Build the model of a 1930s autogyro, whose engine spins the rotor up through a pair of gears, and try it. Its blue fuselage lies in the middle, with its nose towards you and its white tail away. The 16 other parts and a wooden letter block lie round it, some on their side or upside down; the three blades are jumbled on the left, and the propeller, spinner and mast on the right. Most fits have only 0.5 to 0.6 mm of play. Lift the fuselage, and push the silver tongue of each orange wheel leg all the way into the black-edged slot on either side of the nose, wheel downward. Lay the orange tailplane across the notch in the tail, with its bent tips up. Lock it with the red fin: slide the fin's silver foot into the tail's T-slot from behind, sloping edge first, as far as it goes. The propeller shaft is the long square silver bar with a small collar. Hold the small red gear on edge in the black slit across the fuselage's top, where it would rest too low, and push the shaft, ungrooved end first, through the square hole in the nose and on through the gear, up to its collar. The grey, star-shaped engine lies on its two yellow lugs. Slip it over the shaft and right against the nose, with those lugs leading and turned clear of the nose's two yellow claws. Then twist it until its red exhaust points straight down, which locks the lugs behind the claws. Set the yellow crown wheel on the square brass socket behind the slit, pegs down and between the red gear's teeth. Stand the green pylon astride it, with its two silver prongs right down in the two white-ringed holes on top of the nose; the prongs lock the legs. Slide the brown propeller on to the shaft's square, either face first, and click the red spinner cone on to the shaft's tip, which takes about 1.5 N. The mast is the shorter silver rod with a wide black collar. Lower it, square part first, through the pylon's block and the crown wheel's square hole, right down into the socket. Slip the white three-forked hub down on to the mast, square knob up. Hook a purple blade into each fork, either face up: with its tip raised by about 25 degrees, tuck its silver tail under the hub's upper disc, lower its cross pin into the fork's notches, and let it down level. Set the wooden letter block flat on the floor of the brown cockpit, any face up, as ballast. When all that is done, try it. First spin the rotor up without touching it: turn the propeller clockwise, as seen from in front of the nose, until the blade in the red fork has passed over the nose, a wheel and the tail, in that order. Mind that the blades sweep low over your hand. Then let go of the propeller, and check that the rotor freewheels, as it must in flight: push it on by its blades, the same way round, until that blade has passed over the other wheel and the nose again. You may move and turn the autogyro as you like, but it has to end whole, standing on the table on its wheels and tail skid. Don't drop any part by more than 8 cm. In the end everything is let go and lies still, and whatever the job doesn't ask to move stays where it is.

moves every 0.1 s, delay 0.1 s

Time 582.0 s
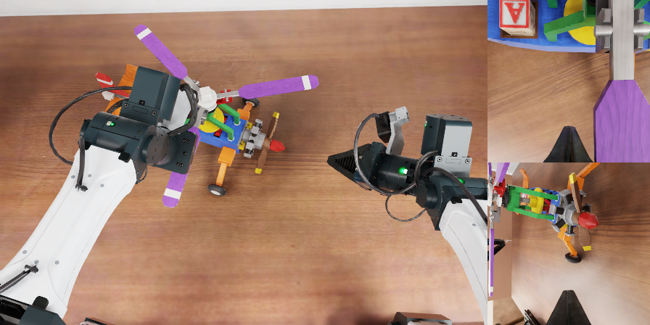C569 R538685322422550538554584500000 L470687328509593535596501473000

L506454505507501498500
L505470504507501498500
L504482501504501499500
L503484500504501499500
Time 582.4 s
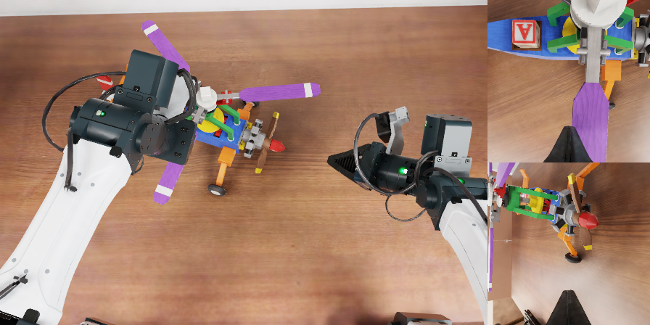C569 R538685322422550538554584500000 L471678329510592538596501472000

L503484500504501499500
L503484501504501499500
L503485501504501499500
L501488501504500499500
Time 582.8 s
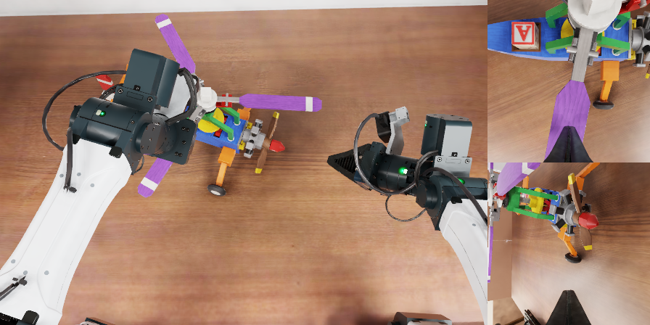C569 R538685322422550538554584500000 L472677329511592539596501472000

L500493500
L500497500
hold
hold
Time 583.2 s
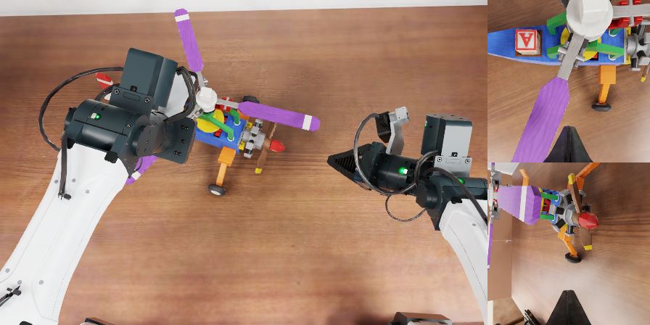C569 R538685322422550538554584500000 L472674329511590541596501471000

hold
hold
hold
hold
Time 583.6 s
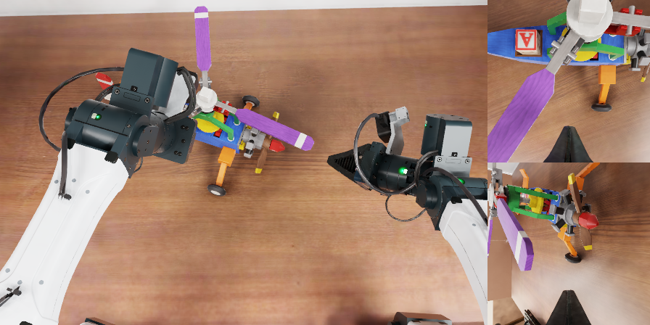C569 R538685322422550538554584500000 L472674329511590541596501472000

hold
hold
hold
hold
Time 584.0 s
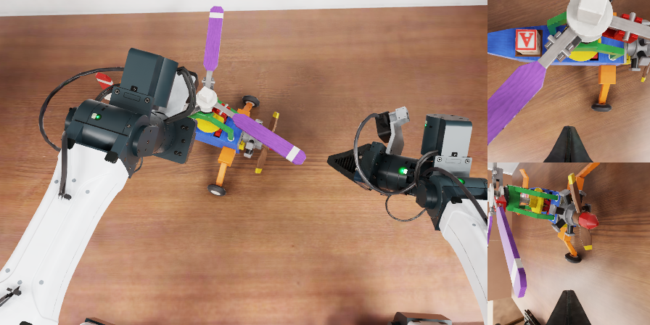C569 R538685322422550538554584500000 L472674329511590541596501472000

hold
hold
hold
hold
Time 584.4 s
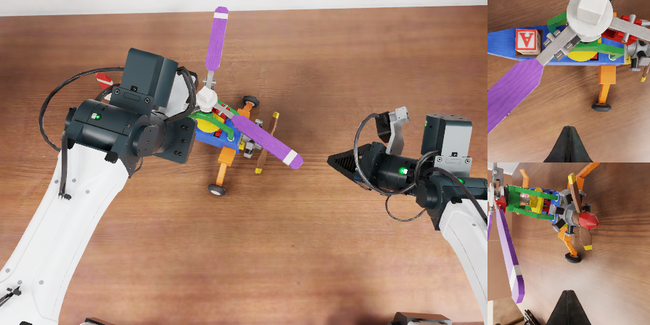C569 R538685322422550538554584500000 L472674329511590541596501472000

L492490509500497500500
L485480517500494500500
L480487524500493500500
L478504524498492500500
L480516519495493501500
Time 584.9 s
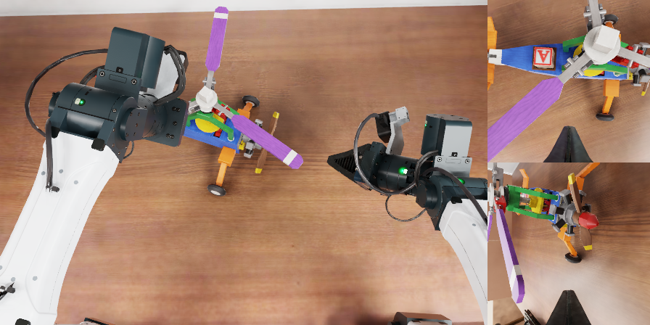C569 R538685322422550538554584500000 L469667334510589545597501477000

L485515516496495501500
L488513513498496500500
L490512511498497500500
L491514508498498500500
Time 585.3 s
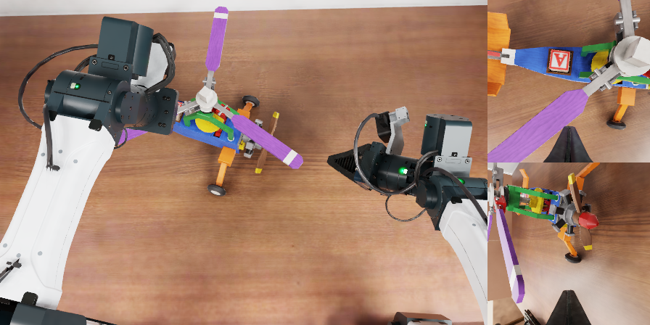C569 R538685322422550538554584500000 L464670338507590544598501482000

L492517507497498500500
L493517506497498500500
L493521504495498500500
L493523504495498501500
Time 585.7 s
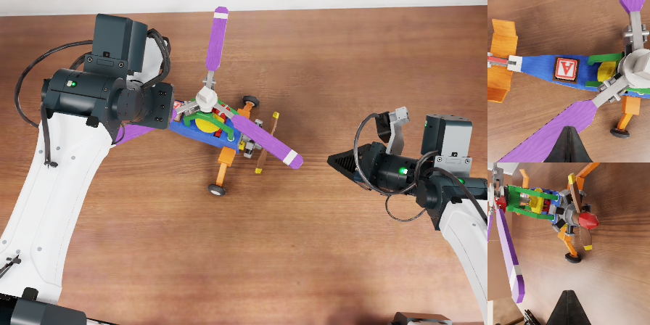C569 R538685322422550538554584500000 L463670341507588546599501484000

L493522502494498501500
L494521499494499501500
L494520498494499501500
L494519498494499501500
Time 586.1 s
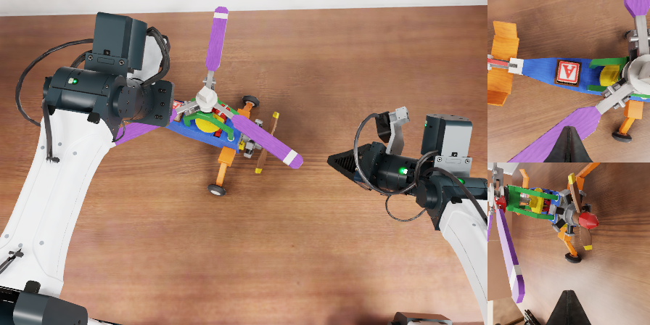C569 R538685322422550538554584500000 L463671342507588546599501484000

L495519498494499501500
L495519498494499501500
L496517497495499500500
L498510497
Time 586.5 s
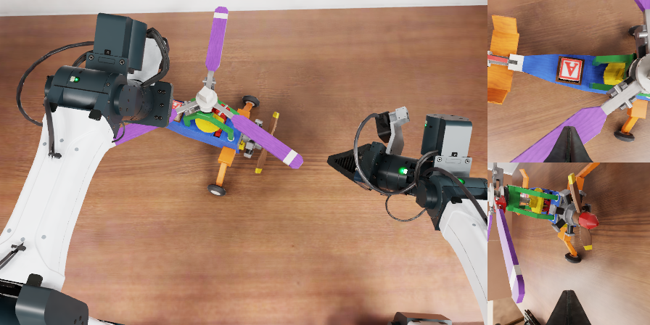C569 R538685322422550538554584500000 L462674342505590543599501485000

L499504499
hold
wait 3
L499491509
L497481519500498500500
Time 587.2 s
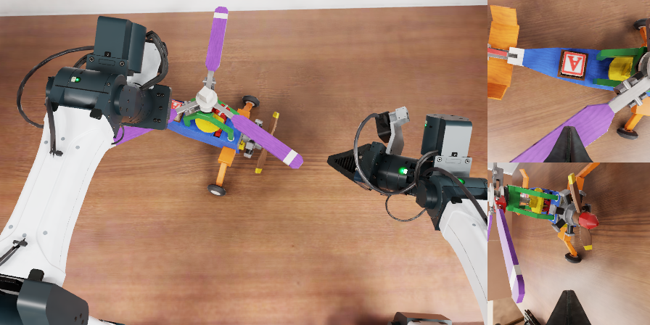C569 R538685322422550538554584500000 L461676341505591542599501486000

L497492523
L498506521505499499500
L499518512503499500500
L499526502
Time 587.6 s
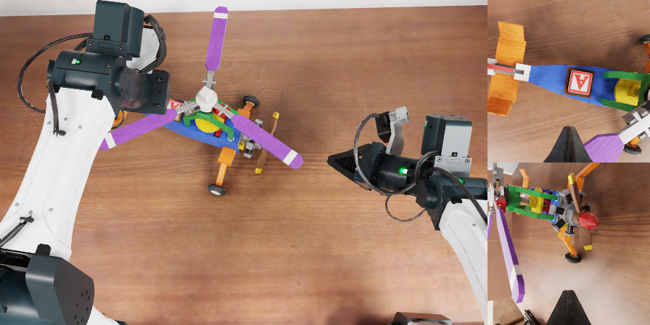C569 R538685322422550538554584500000 L460676348504590543599501488000

L501525495
L501522491500501500500
L504512481500502500500
L507499473501503500500
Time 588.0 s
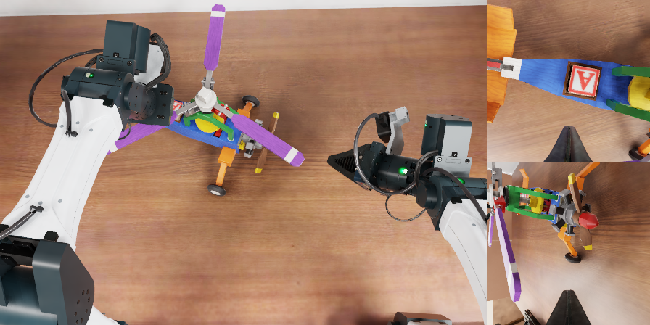C569 R538685322422550538554584500000 L460688347504592540599501488000

L512487470504505499500
L518482471506507499500
L521484474505508499500
L522488477504508499500
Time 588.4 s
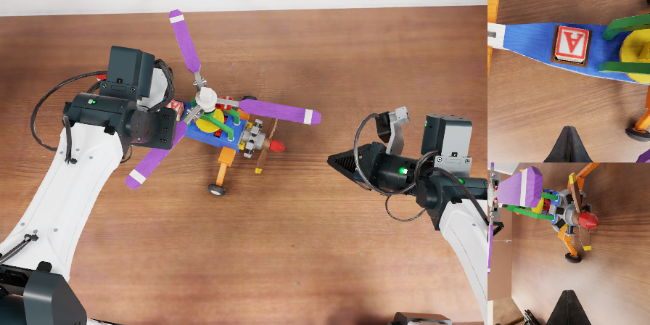C569 R538685322422550538554584500000 L463688336506592539599501483000

L519490482503507499500
L518490486503507499500
L517489488503506499500
L518488488503506499500
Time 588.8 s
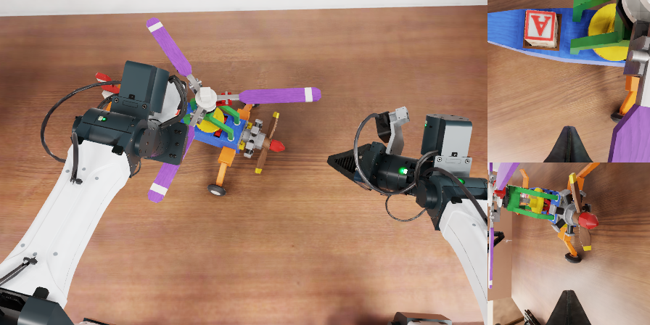C569 R538685322422550538554584500000 L467688332508592539597501478000

L515479490503505499500
L511470492503504499500
L507458496504503499500
L507446503507502498500
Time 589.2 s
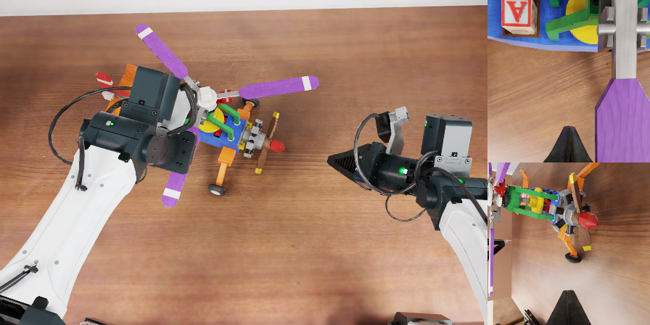C569 R538685322422550538554584500000 L470687328509593535596501473000

L507454505508502498500
L506468504507502498500
L505479501505501499500
L505481500505501499500
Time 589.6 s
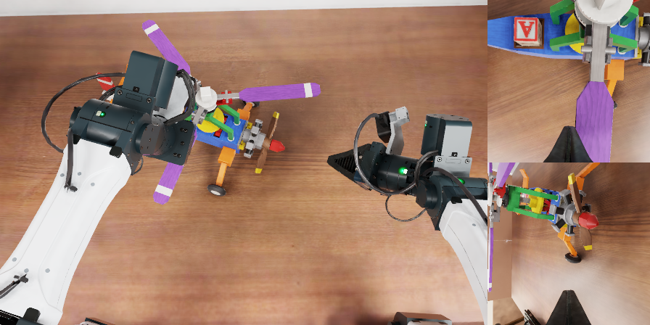C569 R538685322422550538554584500000 L471679328509592537596501473000

L505481501505501499500
L505481501505501498500
L503483501504501498500
L502489500503501499500
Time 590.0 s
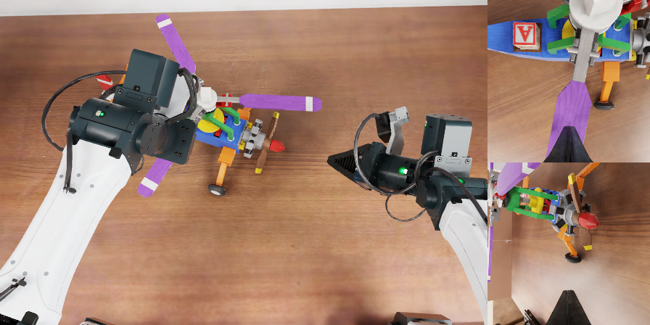C569 R538685322422550538554584500000 L472676329511591540596501472000

L501495500
hold
hold
hold
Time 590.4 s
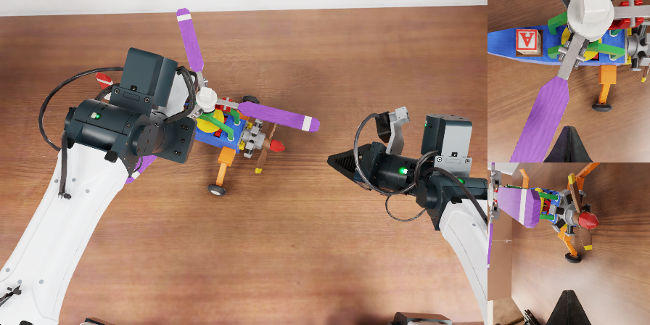C569 R538685322422550538554584500000 L472674329511590541596501472000

hold
hold
hold
hold
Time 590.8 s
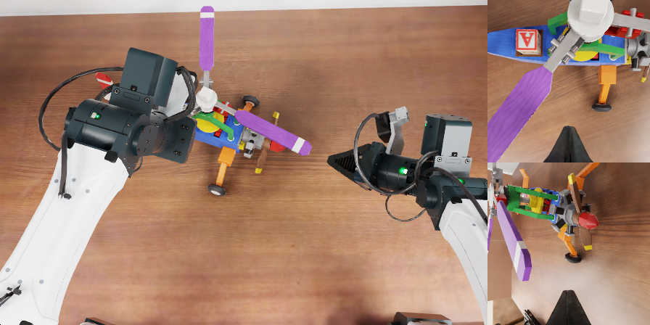C569 R538685322422550538554584500000 L472674329511590541596501472000

hold
hold
hold
hold
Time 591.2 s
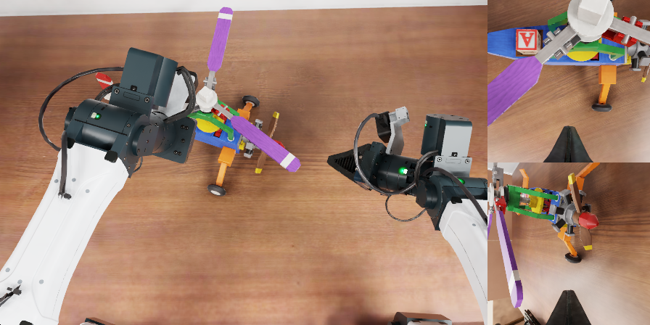C569 R538685322422550538554584500000 L472674329511590541596501472000

hold
hold
hold
L492490508500497500500
L485480516500494500500
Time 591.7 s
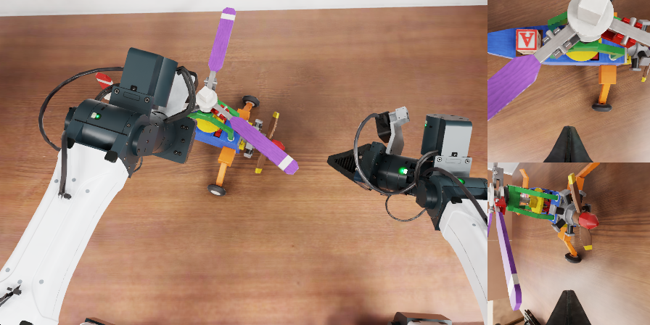C569 R538685322422550538554584500000 L472674328511591541596501472000

L481486525501493500500
L480502526499492500500
L482514521497493501500
L487513517497495500500
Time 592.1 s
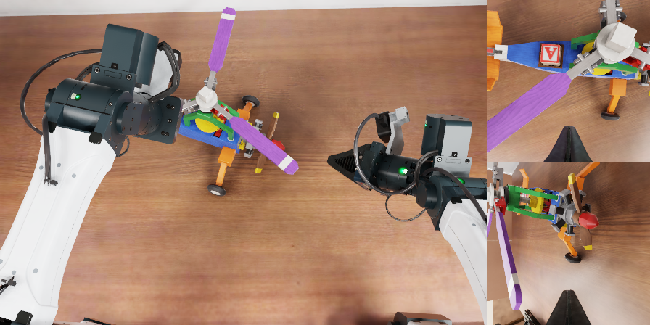C569 R538685322422550538554584500000 L466669334508590543598501479000

L490511515499496500500
L492510513500497500500
L494512511
L494515509498497500500
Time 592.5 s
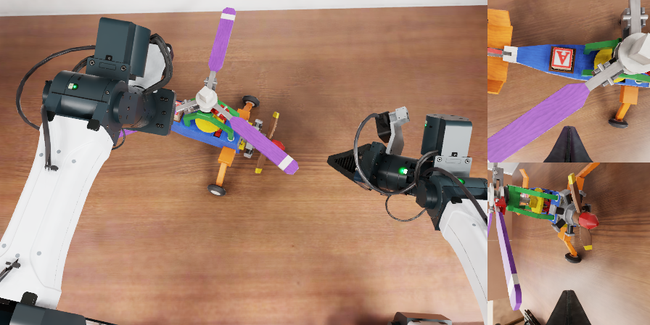C569 R538685322422550538554584500000 L464670338507590543598501482000

L494517508498497500500
L493519508497497500500
L493521506496497500500
L494522503495498500500
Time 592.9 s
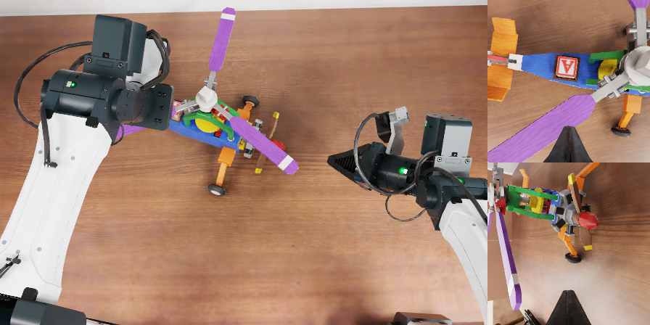C569 R538685322422550538554584500000 L463670340507589546599501484000

L496520501495498500500
L497518500496499500500
L497518500496499500500
L497518499495499500500
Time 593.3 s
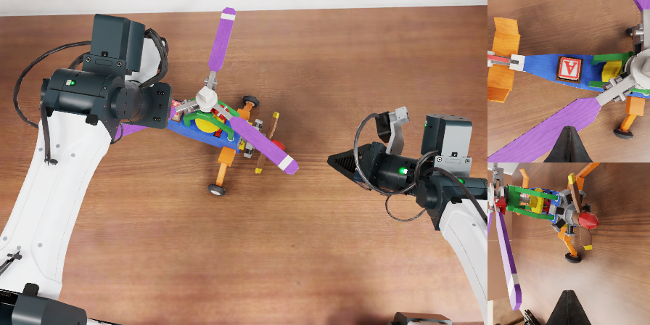C569 R538685322422550538554584500000 L462671341506589546599501484000

L497518499495499500500
L498515499496499500500
L500510500
L500503500
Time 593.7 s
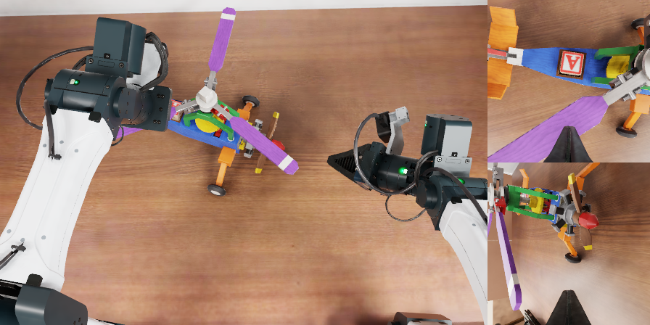C569 R538685322422550538554584500000 L461675341505591542599501485000

hold
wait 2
L498489512500498500500
L495479524
L495491529502497500500
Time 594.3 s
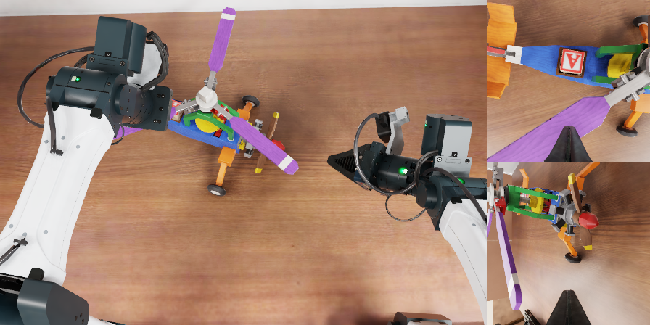C569 R538685322422550538554584500000 L461675342505591540599501485000

L496508526504497500500
L499520515
L498529504
L498529495
